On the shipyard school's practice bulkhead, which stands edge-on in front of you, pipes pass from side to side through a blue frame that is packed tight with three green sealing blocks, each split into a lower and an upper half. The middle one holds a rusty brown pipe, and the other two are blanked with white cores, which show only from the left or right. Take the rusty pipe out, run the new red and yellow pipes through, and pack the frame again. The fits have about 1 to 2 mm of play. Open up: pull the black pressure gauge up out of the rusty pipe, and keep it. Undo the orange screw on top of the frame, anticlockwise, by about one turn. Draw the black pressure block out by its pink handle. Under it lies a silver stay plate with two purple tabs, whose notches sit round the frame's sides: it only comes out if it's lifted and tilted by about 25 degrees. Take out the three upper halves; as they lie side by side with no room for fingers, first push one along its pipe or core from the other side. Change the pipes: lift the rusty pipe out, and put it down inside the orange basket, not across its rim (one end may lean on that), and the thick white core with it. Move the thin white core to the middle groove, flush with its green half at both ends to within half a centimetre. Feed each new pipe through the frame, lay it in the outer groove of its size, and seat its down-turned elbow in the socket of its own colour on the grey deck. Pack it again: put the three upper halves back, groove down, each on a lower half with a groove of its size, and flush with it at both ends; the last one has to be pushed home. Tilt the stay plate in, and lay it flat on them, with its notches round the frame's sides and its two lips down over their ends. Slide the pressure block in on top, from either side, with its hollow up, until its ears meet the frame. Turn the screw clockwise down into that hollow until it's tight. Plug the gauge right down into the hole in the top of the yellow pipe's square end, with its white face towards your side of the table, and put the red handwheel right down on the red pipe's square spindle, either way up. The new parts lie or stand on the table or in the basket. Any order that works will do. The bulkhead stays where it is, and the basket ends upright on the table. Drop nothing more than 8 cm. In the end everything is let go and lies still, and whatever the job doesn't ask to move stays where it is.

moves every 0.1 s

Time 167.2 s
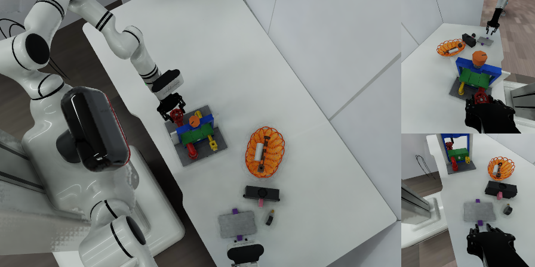C574 R535825251493588546599500515028e496724204 L482814354535586463425502434044e413717410

R500518510
R497518513
R497512511
R498506505
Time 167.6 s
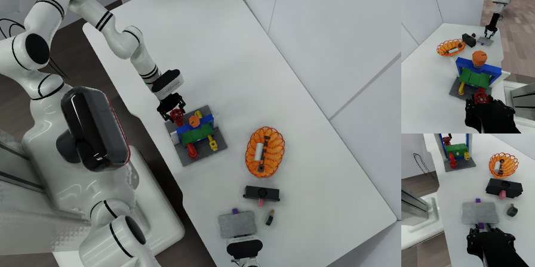C574 R534831254493588546599500515028e497727207 L482814354535586463425502434044e413717410

R498503503
R499501502500500501473 L500500500500500500514
R499501502500500501473 L500500500500500500512
R499500502500500500484 L500500500500500500511
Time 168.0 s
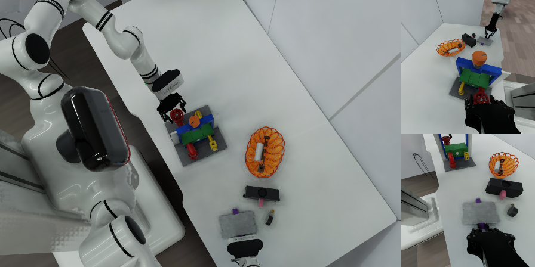C574 R535831254493588546599500515016e497727208 L482814354535586463425502434053e413717410

R498501502500500500485
R499501500500500500485
hold
hold
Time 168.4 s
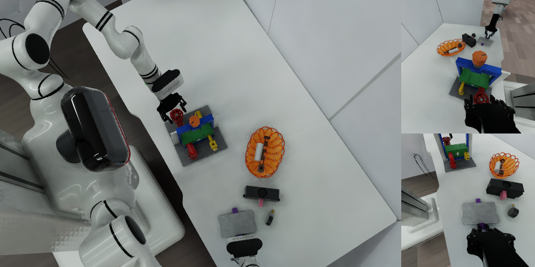C574 R534831255493588547599500515016e497727207 L482814354535586463425502434054e413717410

R498485502
R497471505500499498490
R501476501500498497490
R498483506500498496490
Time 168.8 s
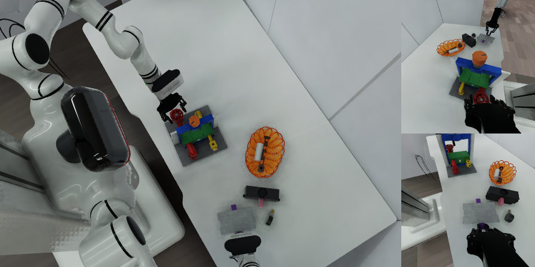C574 R533823257494588547599498516016e495722203 L482814354535586463425502434054e413717410

R492481520501497494490
R489479525502495493490e487493488
R490486523501496493490e488498492
R488492527502496493490
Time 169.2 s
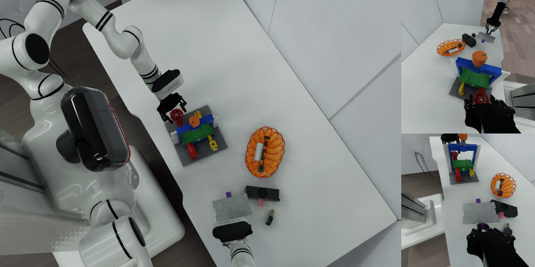C574 R529816268499587549597489522016e491720199 L482814354535586463425502434054e413717410

R486493532502496494490
R487493532502496494490
R488493534502495493490
R488494534502496493490
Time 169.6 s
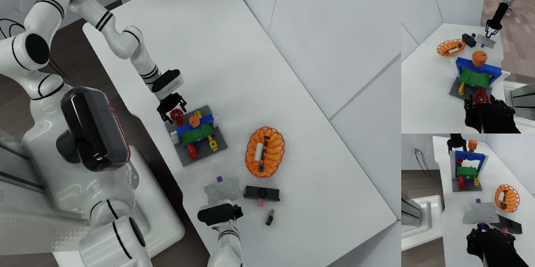C574 R523814281504586551595480526016e491721199 L482814354535586463425502434054e413717410

R488493536503495493490
R487493536503495493490e494520509
R486493536502495493490e493524511
R485494536502496493490 L499496502
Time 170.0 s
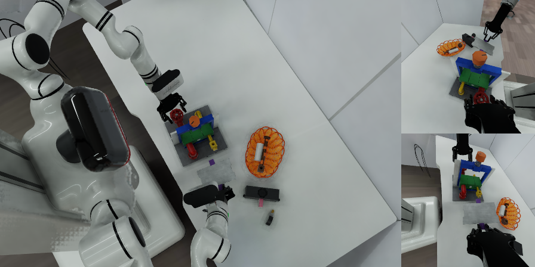C574 R518812294509584553591471531016e489729203 L482814354535586463425502434054e413717410

R486494536503496493490 L497492503
R487494534503496494490 L497490505
R491496522502497497490 L497494504
R493496518502498497490 L498495504
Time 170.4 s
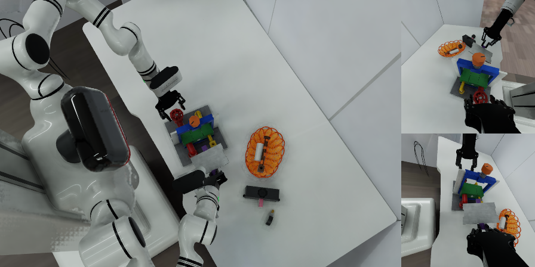C574 R514811305513582556587464534016e487737209 L481811355535586463425502434054e412715411

R494496517501498497490 L497495502
R491495519501498498490e501509510 L498495503
R494496515501498498490 L498496502
R495496512502498497490 L499497502
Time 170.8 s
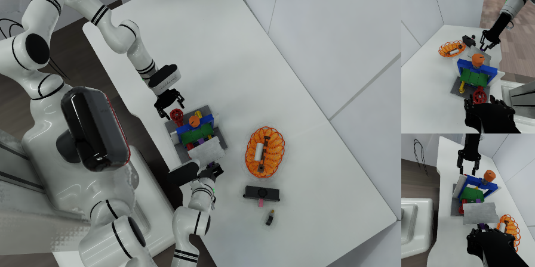C574 R511810311514581557585460536016e486740212 L481809356535586463425502434054e411713412

R497497509 L499497501
R496498508 L499498502
R497498507501499499490 L499498501
R497497508 L499498501
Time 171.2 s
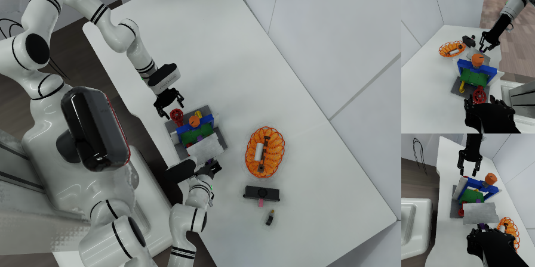C574 R510809313515580557584459536016e485742214 L480808356535586463425502434054e411713412

R497497507 L499498501
R497497507501499499490 L499498502
R498498505 L499498501
R499498504
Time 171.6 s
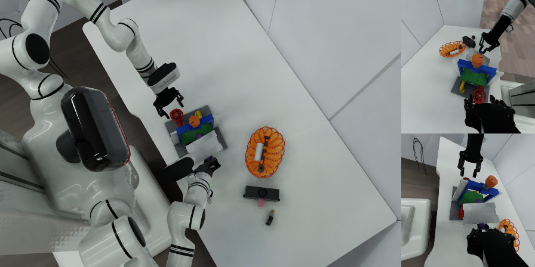C574 R510809315515580558583458536016e485743215 L480808356535586463425502434054e410712412

R499498502
R499498501
R499499501
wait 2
R498499505
R496499510501501501490
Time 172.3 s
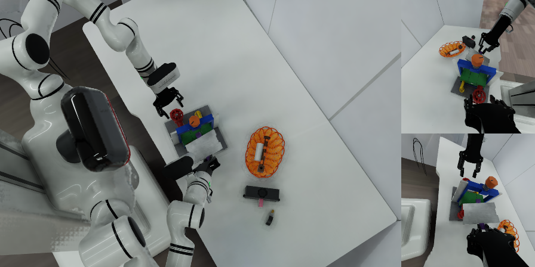C574 R509809316516580558583458536016e485744216 L480808356535586463425502434054e410712412

R494501514
R494503514
R491502518
R490500523
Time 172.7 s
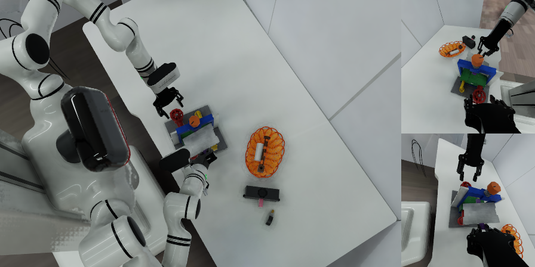C574 R506810322515580558584458535016e484748221 L480808356535586463425502434054e410712412

R493499517
R495499514
R495501512
R493499514
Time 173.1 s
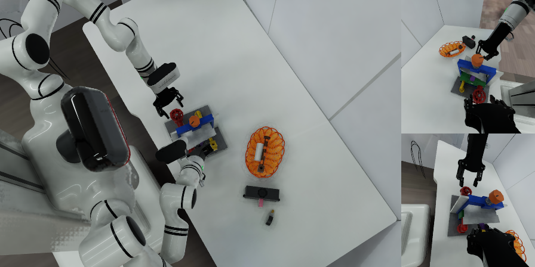C574 R504810328515580559584458535016e483751227 L480808356535586463425502434054e410712412

R496499509
R497500508
R497501507
R496500506
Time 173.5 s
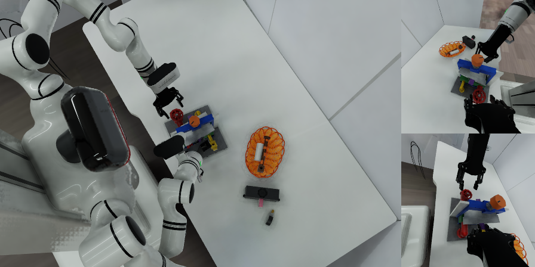C574 R503809331515579559584458535016e484752231 L480808356535586463425502434054e410712412

R498501503498500505490
R500503501496501510490
R501502501495500513490e535488514
R499503500494499514490e538485514
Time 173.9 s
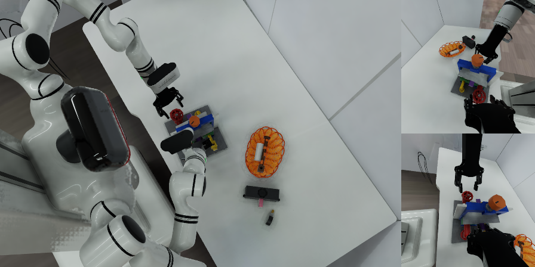C574 R502811332503584554589474536016e491750235 L480808356535586463425502434054e410712412

R503502500493499513490
R501502500493499514490
R500502500494499514490
R500502500494500514490
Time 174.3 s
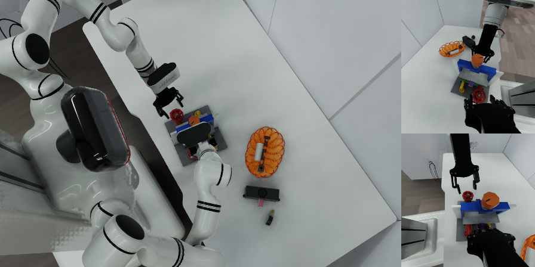C574 R502812331485588546592496538016e501745241 L480808356535586463425502434054e410712412

R500500500496500508490
R500498501
hold
hold
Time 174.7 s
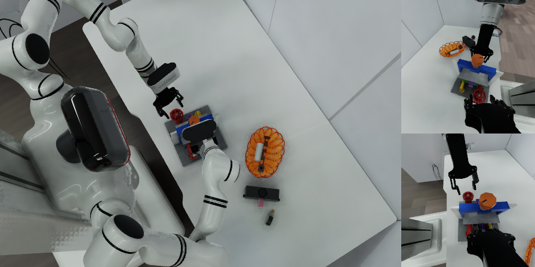C574 R502812332481588544592501538016e504744244 L480808356535586463425502434054e410712412

hold
R501506500
R500512500
R499511501
R498508501
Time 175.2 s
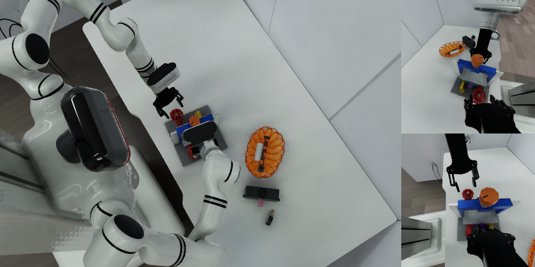C574 R502816331481588544592501538016e503744244 L480808356535586463425502434054e410712412

R499504501
R499501501
R499500501501500500514
R499500501500500500513
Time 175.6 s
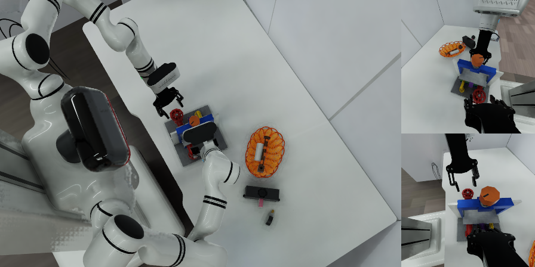C574 R502816331481588544592501538021e503745244 L480808356535586463425502434054e410712412

R499500501500500500511
hold
hold
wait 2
R505489490
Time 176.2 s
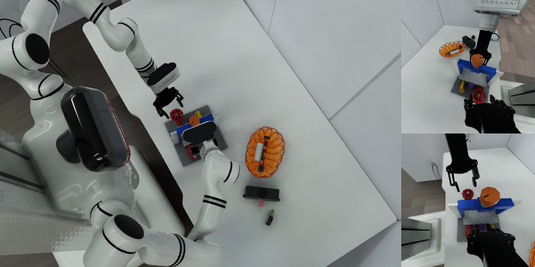C574 R502815331481588544592501539028e502744243 L480808356535586463425502434054e410712412

R511478481501502500500
R521486472500505499500
R525500468500507500500
R526505468501508500500
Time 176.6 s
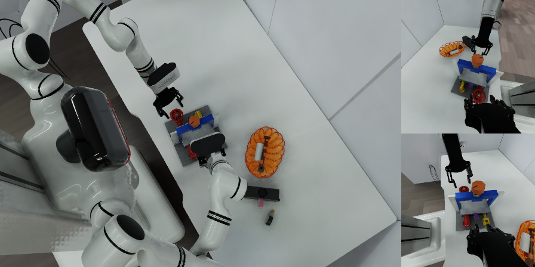C574 R510811322484587547595499532028e502742234 L480808356535586463425502434054e410712412

R517503480500506500500
R515503480500505501500
R520502477501506501500
R527505468501508500500
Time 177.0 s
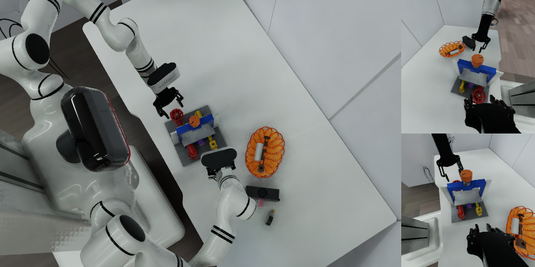C574 R517812313488586550597499525028e500741227 L480808356535586463425502434054e410712412

R516503480501505500500
R516504480500506501500
R520502477501507501500
R526505469501508500500
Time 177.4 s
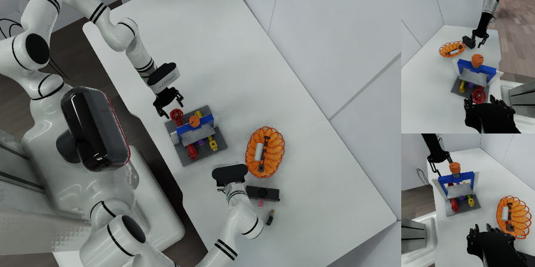C574 R525813304492585552599499517028e497740221 L480808356535586463425502434054e410712412

R515503481500505500500
R516503481500505500500
R521503477502506500500
R526505469501509501500
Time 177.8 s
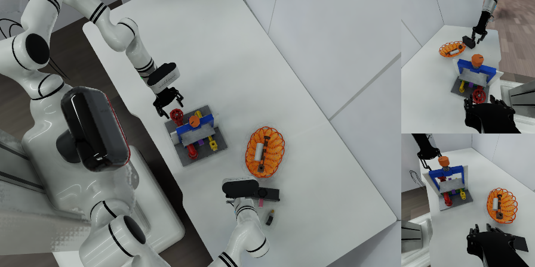C574 R533815296496584554600499508028e495739217 L480808356535586463425502434054e410712412

R515503482500505501500
R516502483501505500500
R521503478502506500500
R524505472501508500500
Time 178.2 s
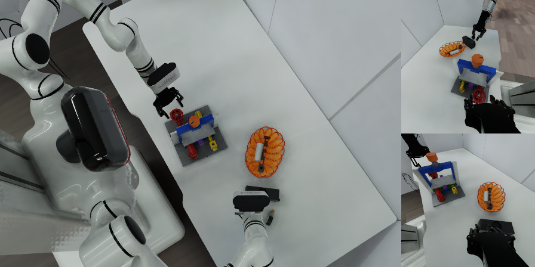C574 R540817287500583556600500500028e495738215 L480808356535586463425502434054e410712412

R516503483500505500500
R513502487500504501500
R513501487501504500500
R513501487501504500500
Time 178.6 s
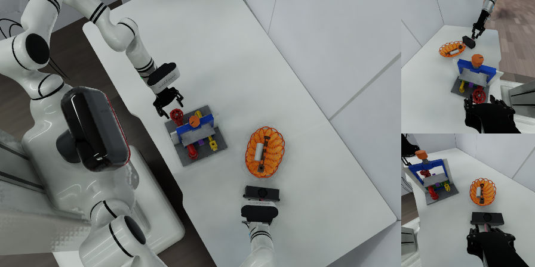C574 R546818281503583556600500494028e495737215 L480808356535586463425502434054e410712412

R510502489
R509501491500502500500
R508499495
R506499495501502500500
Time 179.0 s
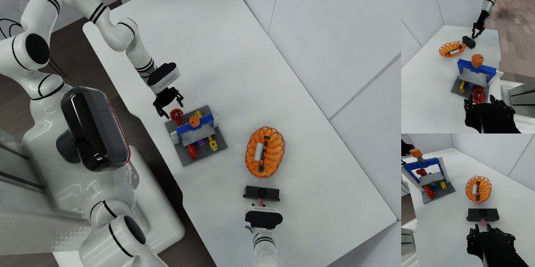C574 R549819278505582557600500491028e496737215 L480808356535586463425502434054e410712412

R506499495
R505500495
R505500495500501500500
R506499496
